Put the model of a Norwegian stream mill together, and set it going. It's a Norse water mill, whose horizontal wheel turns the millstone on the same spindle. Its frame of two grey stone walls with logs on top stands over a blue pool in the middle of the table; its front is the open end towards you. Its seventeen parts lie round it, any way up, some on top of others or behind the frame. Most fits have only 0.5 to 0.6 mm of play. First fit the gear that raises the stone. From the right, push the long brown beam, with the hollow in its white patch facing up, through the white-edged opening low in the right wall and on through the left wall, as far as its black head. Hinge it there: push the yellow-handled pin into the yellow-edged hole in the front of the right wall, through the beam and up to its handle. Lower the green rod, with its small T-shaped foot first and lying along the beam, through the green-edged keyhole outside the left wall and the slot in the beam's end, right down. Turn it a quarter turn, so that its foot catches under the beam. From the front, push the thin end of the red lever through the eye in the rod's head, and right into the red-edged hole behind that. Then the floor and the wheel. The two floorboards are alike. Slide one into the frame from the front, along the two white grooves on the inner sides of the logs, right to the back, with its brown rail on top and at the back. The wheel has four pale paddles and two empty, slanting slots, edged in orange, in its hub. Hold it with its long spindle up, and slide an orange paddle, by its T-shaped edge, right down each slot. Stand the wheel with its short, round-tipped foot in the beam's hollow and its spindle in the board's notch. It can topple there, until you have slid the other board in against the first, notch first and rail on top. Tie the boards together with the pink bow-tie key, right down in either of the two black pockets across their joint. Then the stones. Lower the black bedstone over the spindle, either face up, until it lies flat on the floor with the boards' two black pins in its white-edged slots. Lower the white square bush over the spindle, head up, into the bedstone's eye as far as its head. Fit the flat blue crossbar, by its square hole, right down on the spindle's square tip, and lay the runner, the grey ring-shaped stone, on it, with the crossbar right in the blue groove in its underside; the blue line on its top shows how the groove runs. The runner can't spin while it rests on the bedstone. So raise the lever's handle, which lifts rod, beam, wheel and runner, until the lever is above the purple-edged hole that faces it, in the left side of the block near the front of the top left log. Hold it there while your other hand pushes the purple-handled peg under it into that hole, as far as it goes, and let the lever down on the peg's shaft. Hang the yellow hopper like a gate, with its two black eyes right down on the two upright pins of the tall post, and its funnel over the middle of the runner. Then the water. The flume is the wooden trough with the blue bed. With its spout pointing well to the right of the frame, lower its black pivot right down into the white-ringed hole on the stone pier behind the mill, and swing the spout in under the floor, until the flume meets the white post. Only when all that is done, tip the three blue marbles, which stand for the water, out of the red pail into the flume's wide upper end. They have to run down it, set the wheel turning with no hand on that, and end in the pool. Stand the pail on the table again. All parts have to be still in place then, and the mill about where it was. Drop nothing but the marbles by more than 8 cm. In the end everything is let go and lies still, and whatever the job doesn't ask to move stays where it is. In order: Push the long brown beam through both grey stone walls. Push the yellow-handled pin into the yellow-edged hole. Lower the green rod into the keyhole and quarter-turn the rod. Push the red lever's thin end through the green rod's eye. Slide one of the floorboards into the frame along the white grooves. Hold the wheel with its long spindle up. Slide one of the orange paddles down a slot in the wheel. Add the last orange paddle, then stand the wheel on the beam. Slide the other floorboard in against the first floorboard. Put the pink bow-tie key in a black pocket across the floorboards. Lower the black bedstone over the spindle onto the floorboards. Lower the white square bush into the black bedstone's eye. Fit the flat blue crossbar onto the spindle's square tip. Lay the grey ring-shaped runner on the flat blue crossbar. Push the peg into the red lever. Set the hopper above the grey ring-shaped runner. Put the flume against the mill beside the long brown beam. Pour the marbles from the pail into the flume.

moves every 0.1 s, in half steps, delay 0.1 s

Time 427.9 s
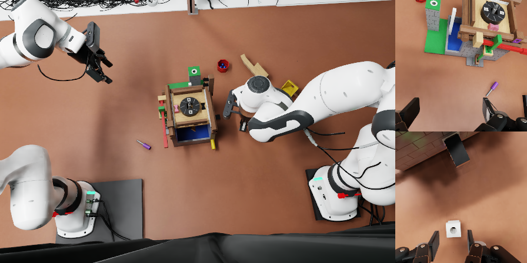C569 R546778362501600501529499596044e610627314 L414726392550586487516476404089e342629294

R502498497 L482502505491498499500
R502498497 L482502505491498499500
R502498497 L486500502491500499500
L493500500493500500500
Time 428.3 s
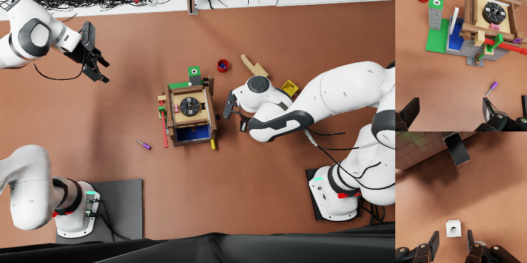C569 R547778362501600501529499596044e610627314 L411726393552584486517474405089e341629294

L498498499494502501500
L503498500
hold
hold
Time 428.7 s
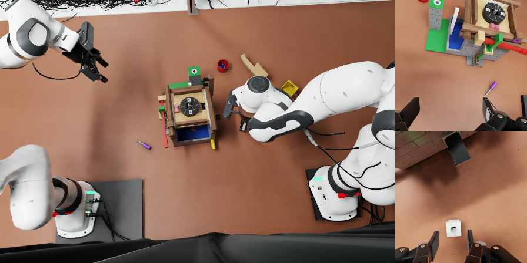C569 R547778362501600500529499596044e610627314 L411726393552584486517473405089e341629295

hold
hold
L496502502
L496504502
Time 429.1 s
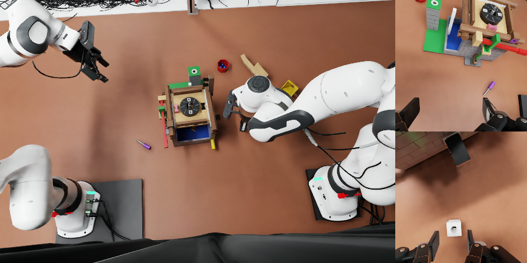C569 R547777361501600500529499596044e611627314 L411726393552584484516472405089e341630296

L499504502
hold
hold
hold
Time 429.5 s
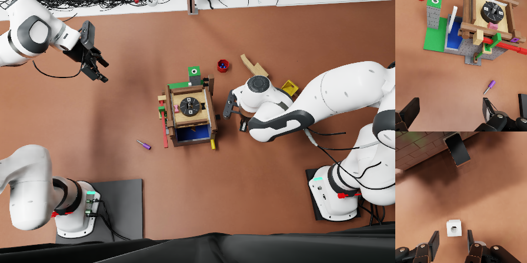C569 R547777361501600500529499596044e611626314 L411726393552584484516471406089e342629296

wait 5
R500506500499494502500
R501512498499490502500
R501520498499492502500
R497528500500494503500
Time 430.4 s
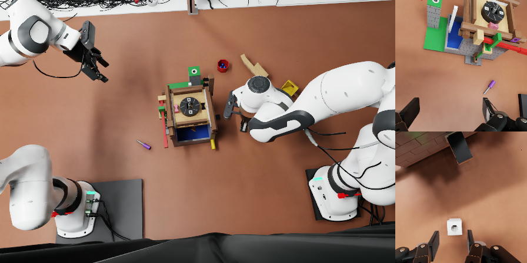C569 R547778361501600500527500596044e611627314 L411726393551584484517471406089e342629296

R495534504
R493540507
R491536509
R492536511
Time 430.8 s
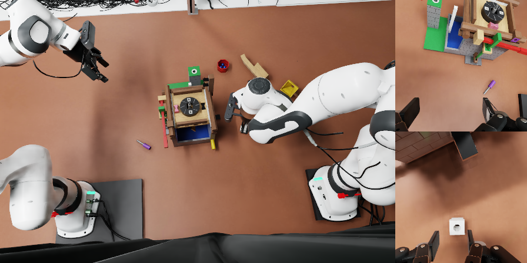C569 R548780360501600499526501597044e609627314 L411726393551584484517471406089e342629296

R491534513
R491530513
R491530513
R488530514
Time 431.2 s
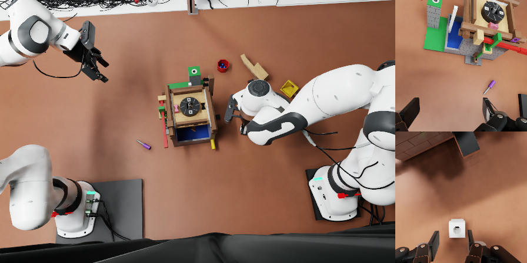C569 R548783359501600499526501597044e606628315 L411726393551584484517471406089e342629296

R488530514
R488530514
R488526514
R487522515
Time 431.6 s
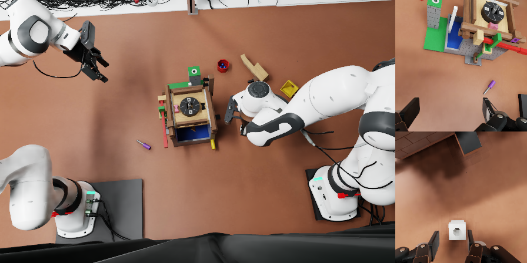C569 R548785359501600499526501597044e605629315 L411726393551584484517471406089e342629296

R487518515
R487516515
R487514515
R487514515
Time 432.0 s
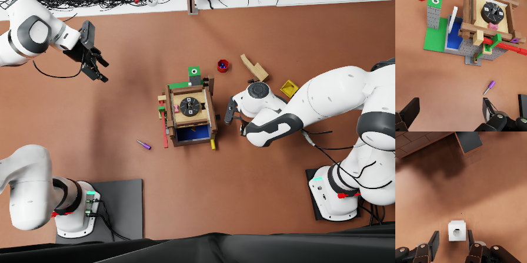C569 R548786359501600499525501597044e604629315 L411726393552584484517471406089e342629296

R488514514
R493510510
R495506507
R498502503
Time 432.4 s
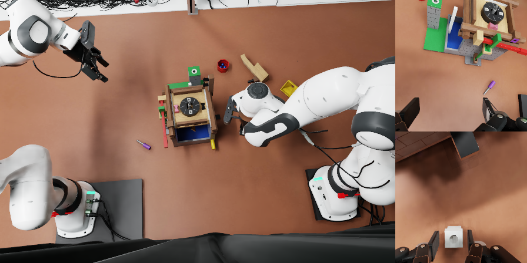C569 R547787361500600500525500597044e602630316 L411726393552584484517471406089e342629296

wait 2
R501496498
R502496497
R502496497
R502496497
R502496497
R502496497
R502496497
R502496497497500500460
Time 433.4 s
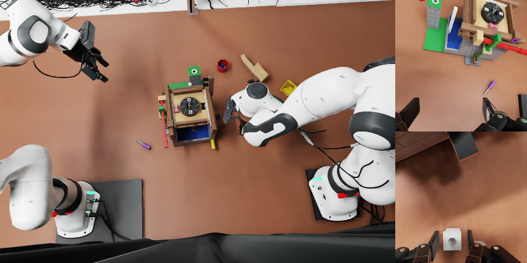C569 R547788361500600500525500597044e601631316 L411726393552584484517471406089e342629296

R502496497497500500460
R502498497498500499460
R502498497498500499471
R503500495498500499475
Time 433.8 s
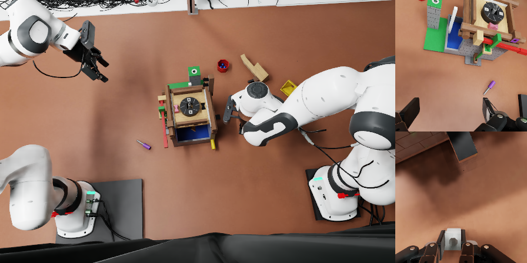C569 R547787362500600500525500597026e601631316 L411726393552584484517471406089e342629296

R503500495498500499475
R502500497498500499475
hold
hold
hold
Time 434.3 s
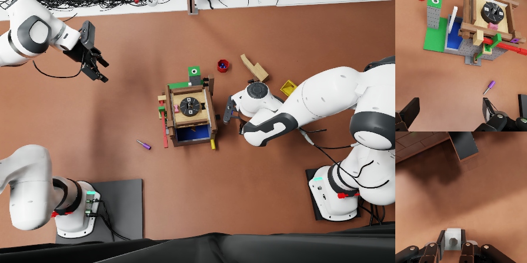C569 R547787361500600500525500597026e601631316 L411726393552584484517471406089e342629296

hold
hold
hold
hold
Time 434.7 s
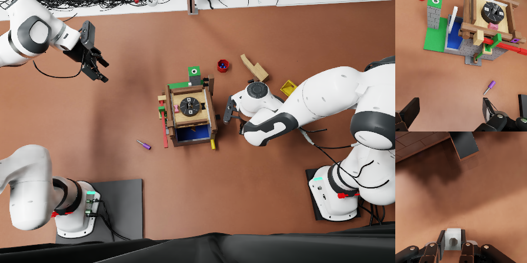C569 R547787361500600499525501597026e602631316 L411726393552584484517471406089e342629296

hold
R500482500
R500464500
R499438502
R500418503502498501490
R495392504503494500490
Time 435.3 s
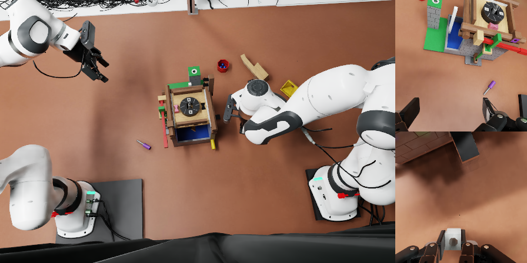C569 R547783361500600499524501597026e606629315 L411726393552584484517471406089e342629296

R490376500503492500490
R473362500502490501490
R459354503502488501490
R441356507503488500490
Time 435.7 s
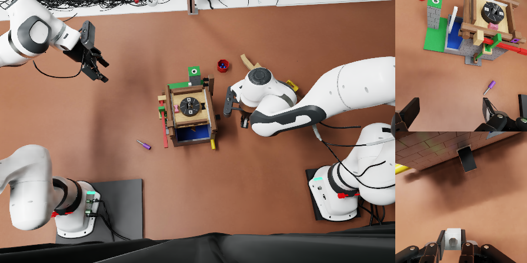C569 R544765361500600498518502598026e620624313 L411726393552584484517471406089e342629296

R429362511504486498490
R414374515504486498490
R402384517505484496490
R393396520505482496490
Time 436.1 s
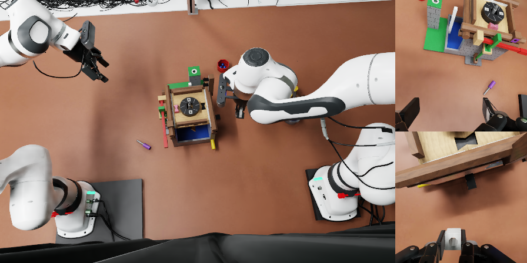C569 R535743362498600498511503599026e628622310 L411726393552584484517471406089e342629296

R385404521505482496490
R372418525503482495490
R361428527503484495490
R364450526502486494490
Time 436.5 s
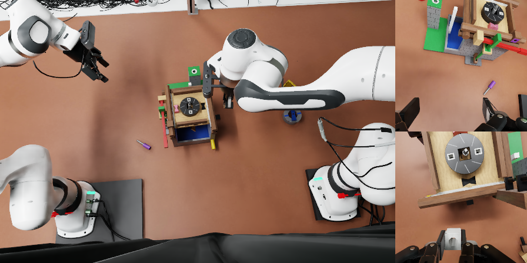C569 R521725363497600499501501600026e624623310 L411726393552584484517471406089e342629296

R369468525502486494490
R376480523502488494490
R405496521502492494490
R403510520502492494490
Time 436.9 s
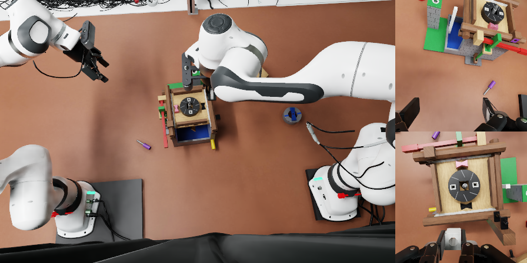C569 R506716365498600499494501600026e613626312 L411726393552584484517471406089e342629296

R397522521503490495490
R397526521503490495490
R411550518502492497490
R431566518502492497490
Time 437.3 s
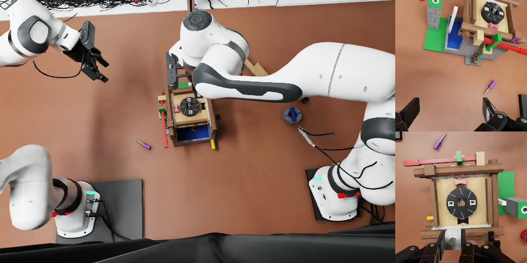C569 R495715367498600499489501599026e603630313 L411726393552584484517471406089e342629296

R450572516502494497490
R461568514
R465558512
R468552511
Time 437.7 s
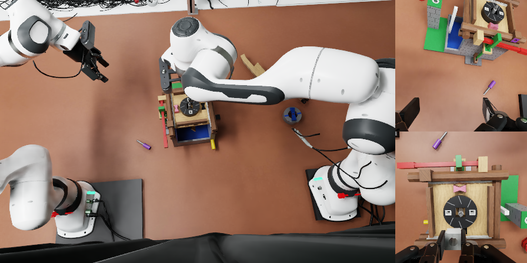C569 R491722367501600498486502599026e596633315 L411726393552584484517471406089e342629296

R469544510503498502490
R471542509
R471542509
R471544509504500505490
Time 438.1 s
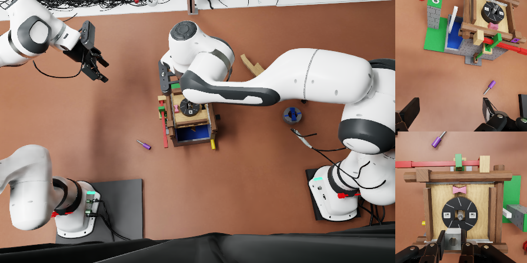C569 R490726367502600498485502599026e595634315 L411726393552584484517471406089e342629296

R471544509504500505490
R474544509
R478538507
R479534505
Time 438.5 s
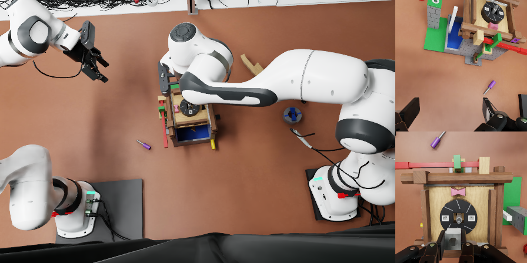C569 R490728368501600498485502599026e594635316 L411726393552584484517471406089e342629296

R479530505
R479528505
R479528505
R483526503
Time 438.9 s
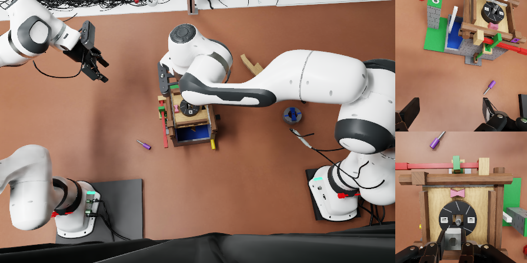C569 R489729368501600498485502599026e593635316 L411726393552584484517471406089e342629296

R489520502
R494510501
hold
R500494500
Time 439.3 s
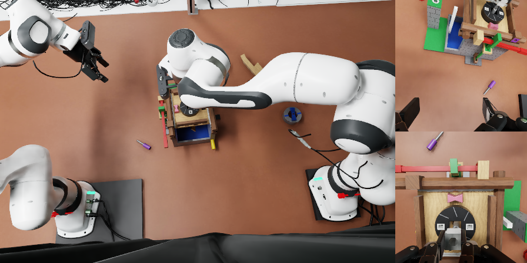C569 R487733369500600499485501599026e591636316 L411726393552584484517471406089e342629296

R501492498
R501494498
R501494498
R501494498
R501494498
R501494498
hold
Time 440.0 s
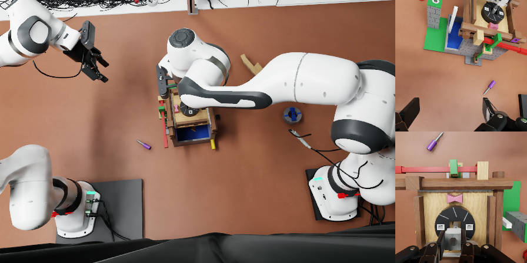C569 R487732369499600499485500599026e592636316 L411726393552584484517471406089e342629296

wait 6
R504502501
R504502501
R504506501
R504510501
R504516501
R503520500
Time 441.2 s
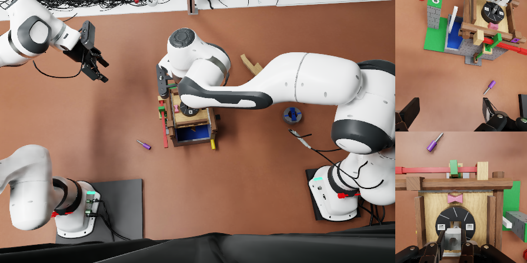C569 R487732369499600499485501599026e592636316 L411726393552584484517471406089e342629296

R502522501
R498524503
R495524504
R494526505
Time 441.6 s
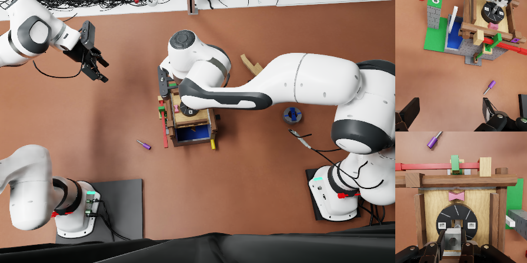C569 R488734368501600499485501599026e592636316 L411726393552584484517471406089e342629296

R491524506
R491526506
R491530506
R491532506
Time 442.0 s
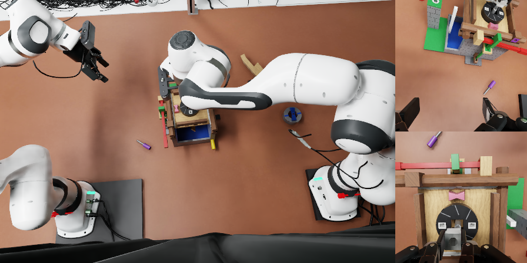C569 R488734368501600499485501599026e592636316 L411726393552584484517471406089e342629296

R491534506
R491538506
R491538506
R491538506
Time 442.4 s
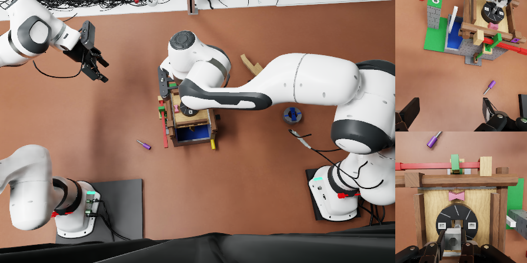C569 R488734368501600499485501599026e592636316 L411726393552584484517471406089e342629296

R491538506
R491538506
R491538506
R491538506
R491538506
R491538506
R491538506
R491538506
R491538506
R491538506
R491538506
R494534505
R494530505
R495524504
R497518505
R498512503500500500490
R499504502
R500498503
R502492501
R502492501
R502492501
R502492501
R502494501
R502494501
hold
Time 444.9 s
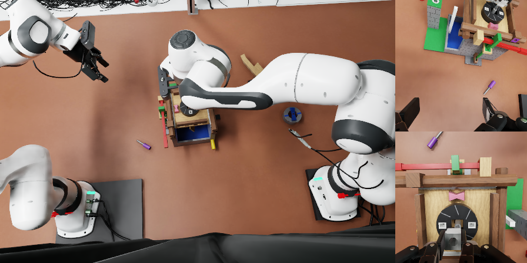C569 R488734368500600499485501599026e592636316 L411726393552584484517471406089e342629296

hold
hold
hold
hold
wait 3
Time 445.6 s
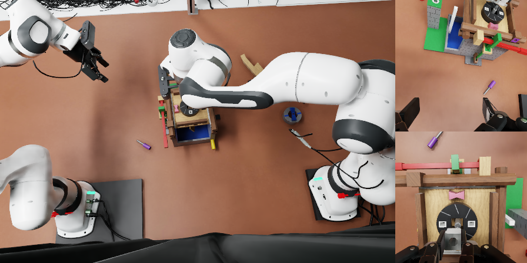C569 R488733368501600499486502599026e592636316 L411726393552584484517471406089e342629296

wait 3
R499506502
R499510502
R496514502
R495518504
R495522504
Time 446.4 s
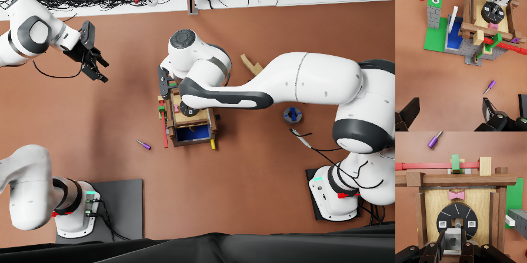C569 R488733368501600499485502599026e592636316 L411726393552584484517471406089e342629296

R492522504
R491522506502502501490
R488524506
R488524506
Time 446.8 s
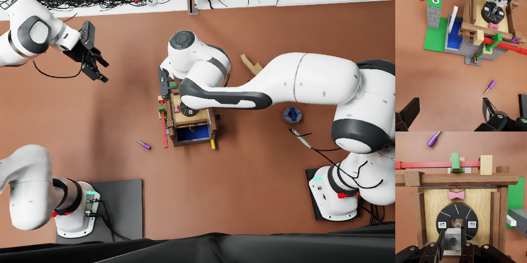C569 R489734368501600498486502599026e592636316 L411726393552584484517471406089e342629296

R488524506
R488524506
R488524506
R491524506
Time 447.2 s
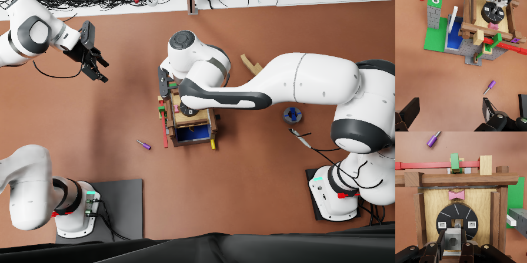C569 R488734368501600498486502599026e592636316 L411726393552584484517471406089e342629296

R491524506
R491524506
R491524506
R494524505
R494524505
R494524505
R494524505
R494524505
R493524507
R491524506
R491524506
R491524506
R493524507
R494524505
R494524505
R494524505
R494524505
R494524505
R494524505
R494524505
R494524505
R494524505
R494524505
R493524507
R493524507
R493524507
R493524507
R493524507
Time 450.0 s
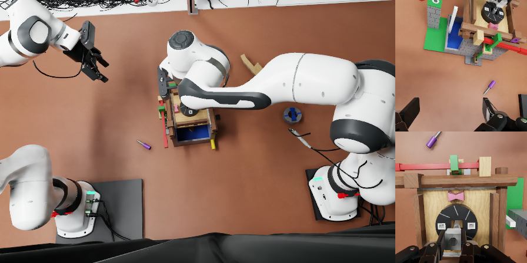C569 R488734368501600499486501599026e591637316 L411726393552584484517471406089e342629296

R493524507
R493524507
R493524507
R494524505
R494524505
R494524505
R494524505
R494524505
R494524505
R494524505
R494526505503500502490
R493528507
R493532507
R494532505
R495520504
R496506502
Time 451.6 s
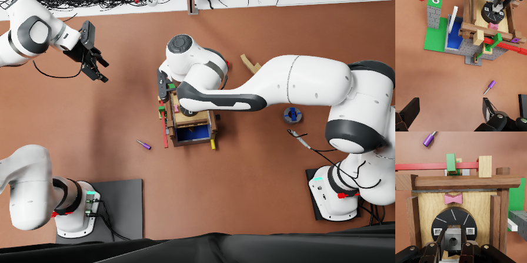C569 R487739369502600499486501599026e589638317 L411726393552584484517471406089e342629296

R497494500
R499490502
R499490502
R499490502
R499490502
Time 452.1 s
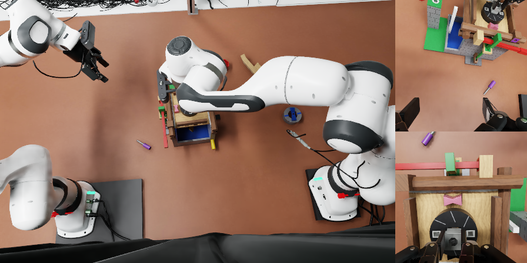C569 R487740369502600500486501599026e588639317 L411726393552584484517471406089e342629296

R500490500
R500492500
R500492500
R500492500
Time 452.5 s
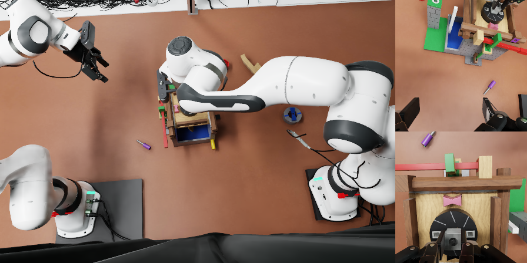C569 R487740369501600500486500599026e589638317 L411726393552584484517471406089e342629296

R500492500
R500494500
hold
hold
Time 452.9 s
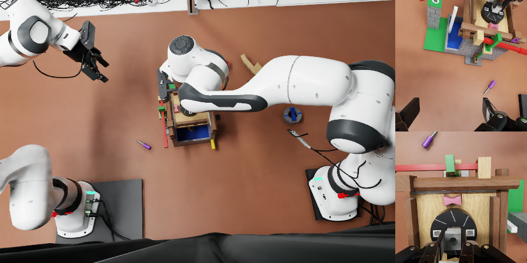C569 R487739369500600500486500599026e590638317 L411726393552584484517471406089e342629296

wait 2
R500506500
R501510498
R501512498
R503516500
R504518498
